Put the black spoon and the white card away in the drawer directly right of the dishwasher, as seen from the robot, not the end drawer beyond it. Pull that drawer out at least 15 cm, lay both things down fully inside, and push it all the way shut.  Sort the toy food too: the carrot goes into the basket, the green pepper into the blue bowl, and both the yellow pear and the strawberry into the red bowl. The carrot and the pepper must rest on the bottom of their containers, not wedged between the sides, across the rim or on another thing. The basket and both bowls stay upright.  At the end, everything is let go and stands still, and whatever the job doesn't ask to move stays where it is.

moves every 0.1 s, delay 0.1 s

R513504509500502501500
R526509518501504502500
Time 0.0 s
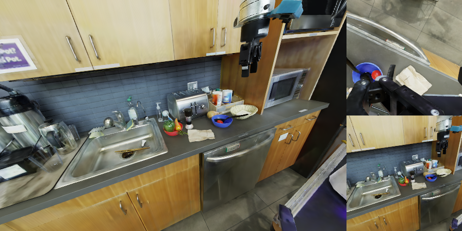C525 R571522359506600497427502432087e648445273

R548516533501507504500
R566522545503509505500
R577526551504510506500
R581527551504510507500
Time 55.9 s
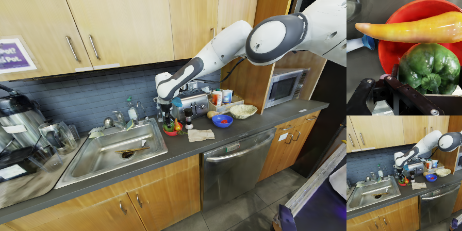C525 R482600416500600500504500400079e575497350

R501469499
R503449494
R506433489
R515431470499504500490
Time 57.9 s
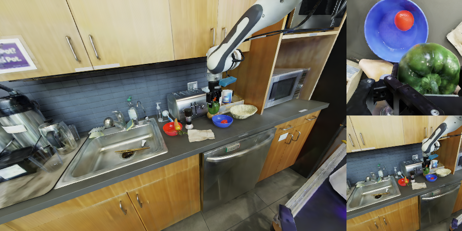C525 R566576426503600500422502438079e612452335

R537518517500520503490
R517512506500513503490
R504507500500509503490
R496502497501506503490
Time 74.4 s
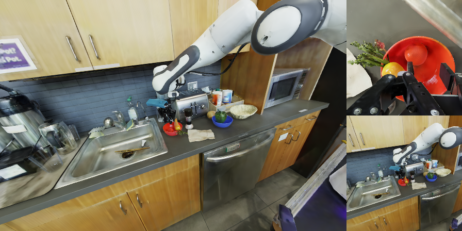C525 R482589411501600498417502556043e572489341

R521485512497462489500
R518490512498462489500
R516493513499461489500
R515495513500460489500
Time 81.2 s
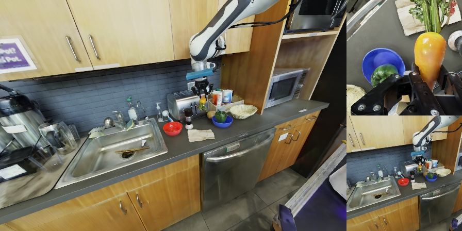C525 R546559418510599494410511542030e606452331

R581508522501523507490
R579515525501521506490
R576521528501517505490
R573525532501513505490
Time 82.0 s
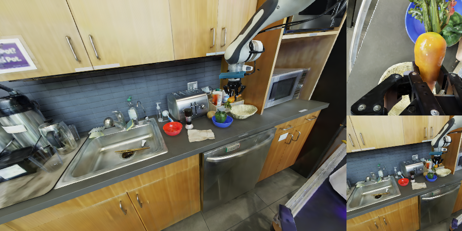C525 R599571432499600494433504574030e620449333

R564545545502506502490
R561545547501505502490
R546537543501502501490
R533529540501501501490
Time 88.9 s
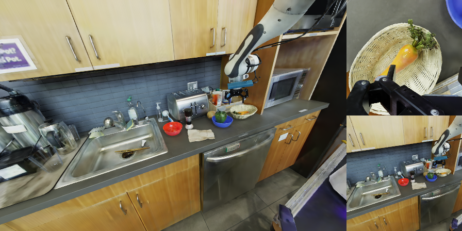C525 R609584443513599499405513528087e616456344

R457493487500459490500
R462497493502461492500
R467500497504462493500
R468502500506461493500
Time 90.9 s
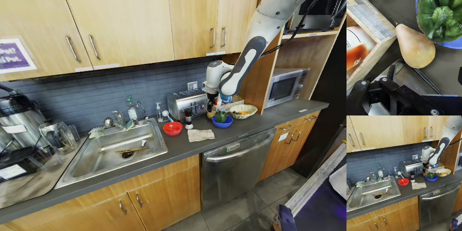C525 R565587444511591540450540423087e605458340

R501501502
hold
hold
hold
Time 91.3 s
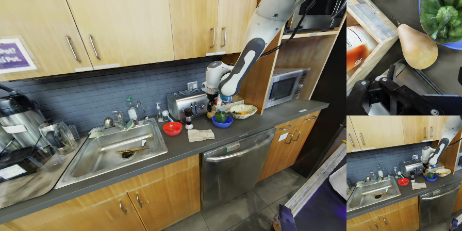C525 R565588445511591541451541423087e604459342

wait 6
R502510504498500497500
R503522510496499494500
R503533515495499491500
R502541520494499490500
R500540519495500493500
R499536517496501497500
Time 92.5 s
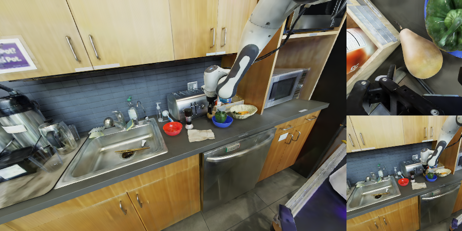C525 R567594448518591538455542421087e601463345

R500531514496501499500
R501527511497501500500
R500524510
R499523508
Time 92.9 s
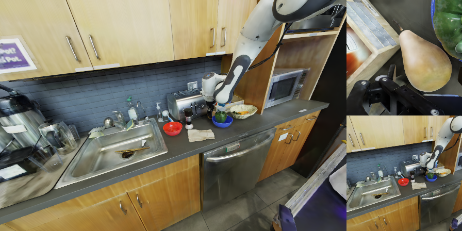C525 R569603452521590537457543421087e598470351

R497518506
R496512504
R495508503
R495505501
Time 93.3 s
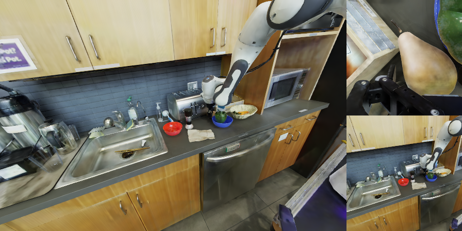C525 R569607454522590537457543420087e597473353

R495503500498501502460
R495503499498501502460
R496503499498501502460
R498503499499500501460
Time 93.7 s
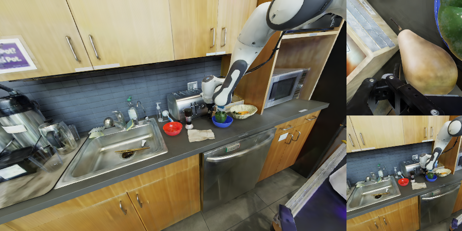C525 R569607454521591536456542420072e597473353

R499503499499500501460
R499504498499500501460
R499503498499500501460
R499503498499500501460
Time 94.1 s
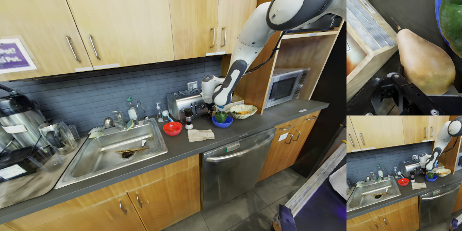C525 R568607454521591536456542420066e597473353

R499503498
R499503498
R499503498
R499503498
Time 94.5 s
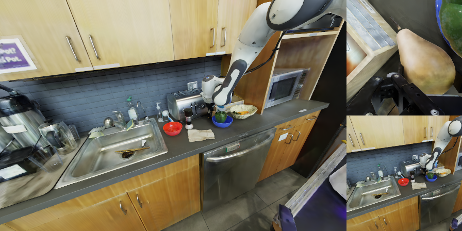C525 R568607454520591536456541420066e598473353

R499503498
R499503498
R499503498
R498488495
R497474492
R495453488
R496434485
R493421478500502499490
R489417471500503498490
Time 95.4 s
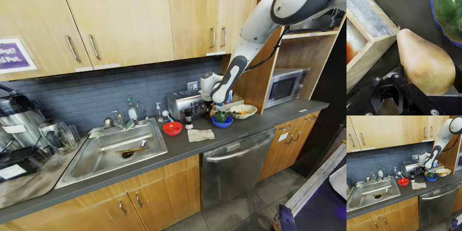C525 R564600453518592536455540420066e599470351

R479430453500506499490
R470445437499508500490
R464463423500510501490
R463475417500512501490
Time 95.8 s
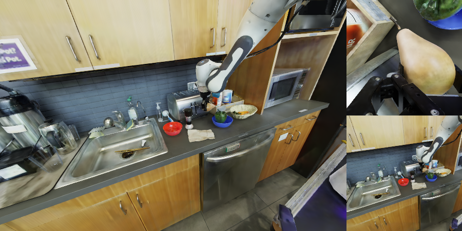C525 R554584443517592535452538421066e601460341

R465481415501514501490
R467482417502515502490
R464482423502515502490
R462482427503516502490
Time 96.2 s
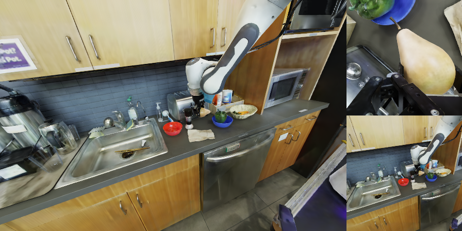C525 R537583418517593532444536425066e598456332

R452486445503517503490
R443490461503518503490
R435495492503515502490
R428502518503513501490
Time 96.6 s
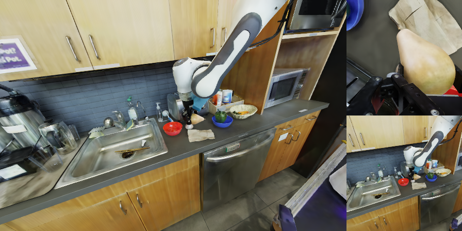C525 R520582398516594529433532433066e593456327

R427509544503510500490
R428514559504509499490
R435515565504507498490
R440513565503505498490
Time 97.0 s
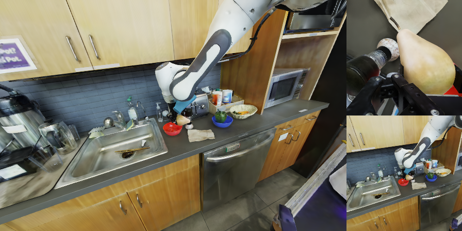C525 R500586405516595528427531439066e581469332

R453508557503504498490
R463502549503503498490
R477495535503502498490
R486490522503502498490
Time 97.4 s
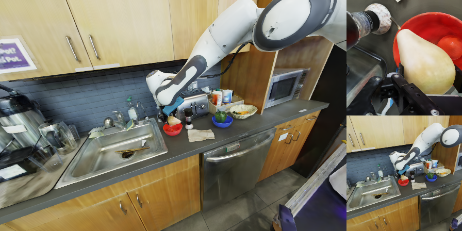C525 R487592419516595528425531441066e571488339

R493486513502501497490
R498483508502501497490
R500482506502501497490
R501482505502501497490
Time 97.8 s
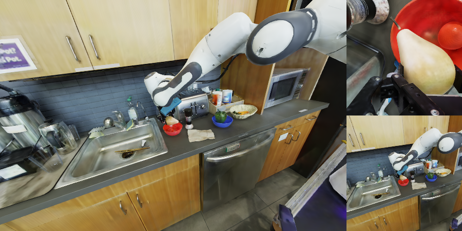C525 R484593422517594528425531441066e569495341

R501485503502501498490
R501491502
R502496500
R503499500
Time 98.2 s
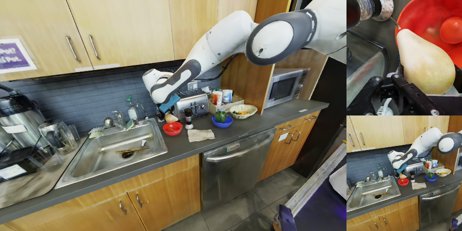C525 R483589423518594529425532442066e569495341

R503500501
R503500501
R503501501
R502501500
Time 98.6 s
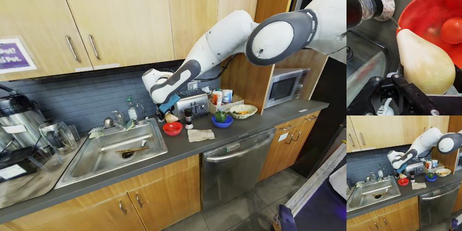C525 R484589423519594530425533442066e569495341

R502501499
hold
hold
hold
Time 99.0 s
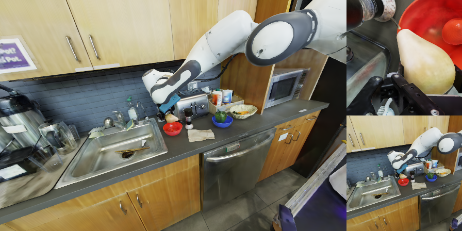C525 R484590423519594529425533442066e569495341

hold
R500498500
R500498501
R499501501504497497490
R499504501506493493490
R498509500509488488490
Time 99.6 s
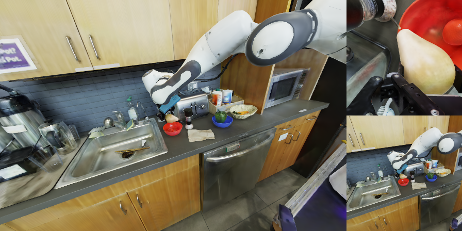C525 R484590423520593531427535442066e568496340

R497513500511485485490
R497517500509487487490
R498519502507489489490
R499521504503493493490
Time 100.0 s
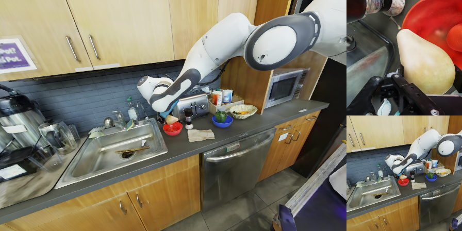C525 R484592422526587543438549439066e565497337

R500521506501496495490
R499521507500497497490
R496521508500497499490
R494516507501497499490
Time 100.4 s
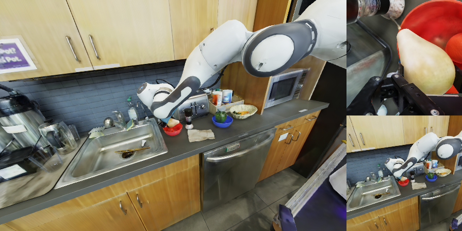C525 R485598422529585545442553438066e564500336

R493511507
R492506506501498500514
R491503506500498500509
R491502505500498500509
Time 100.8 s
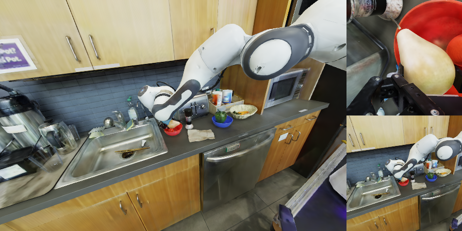C525 R486600422529584545443553438068e564502336

R493502505
R494502504
R495501504
R495501504
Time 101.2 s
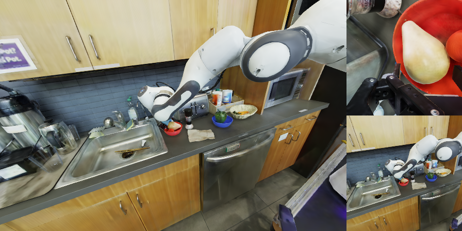C525 R485601422528584546443553437075e563503336

R497501503
R498501502
hold
hold
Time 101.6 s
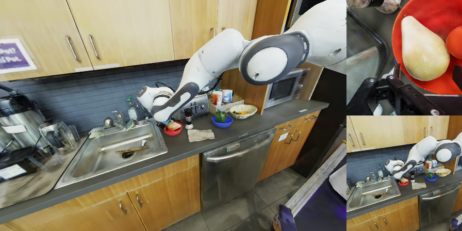C525 R483601423528584546444553437075e563505336

hold
hold
hold
hold
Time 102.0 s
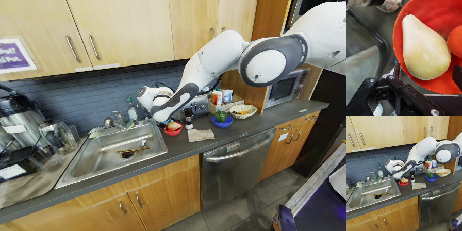C525 R483601424528584546444554437075e563505336

R501500498
R501500498
R501500498
R497486490
R492473483
R498456475495500503512
R506443470491500505512
R528437467483500510510
R549436466476500513500
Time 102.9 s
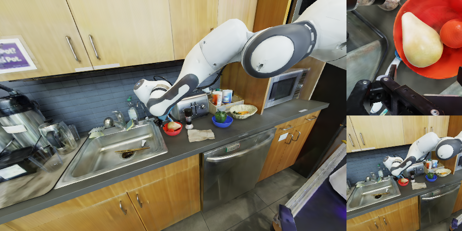C525 R480591419525587543442549435086e565498336

R554446471477500513500
R553457475480500511500
R539476477488499507500
R524492478494499504500
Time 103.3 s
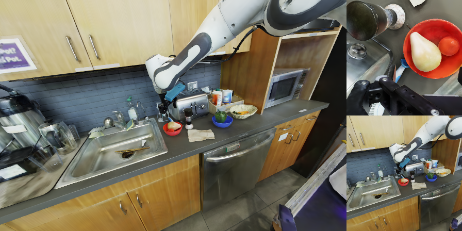C525 R491574416515596523437527427087e577477338

R512502481498499502500
R505506485
R503504490
R503501494
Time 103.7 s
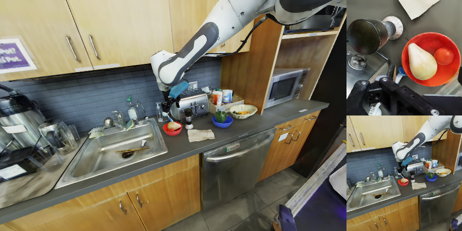C525 R495574412513597519438523425087e582471337

R504499496
R504498497
R504498498
R502499500
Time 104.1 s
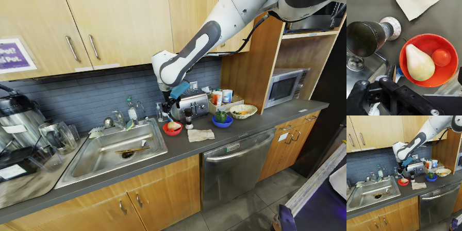C525 R495574410512597519438522425087e582470336

hold
R500501502
R499502502
R498502501
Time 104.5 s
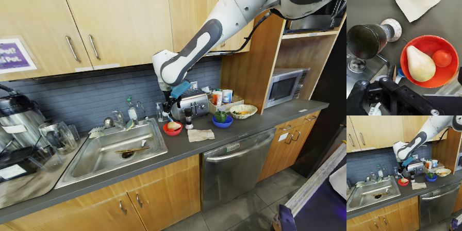C525 R496573410512597519437522426087e583469336

R498501501
R498501501
R498501501
R498501501
R498501501
R498501501
R498501501
R498501501
R498501501
R498501502
R498501502
R498500502
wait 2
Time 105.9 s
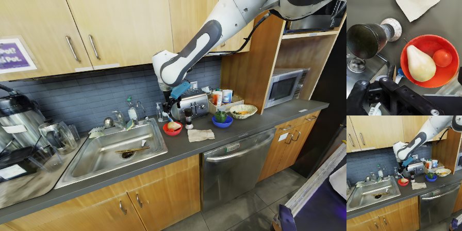C525 R496574410512597519437523426087e583469336

hold
hold
hold
hold
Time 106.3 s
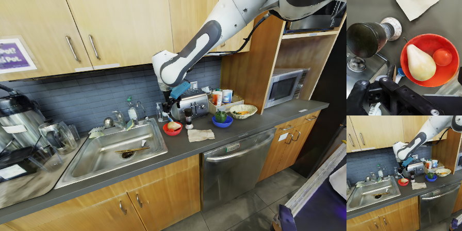C525 R495574411512597519437523426087e583470336

done
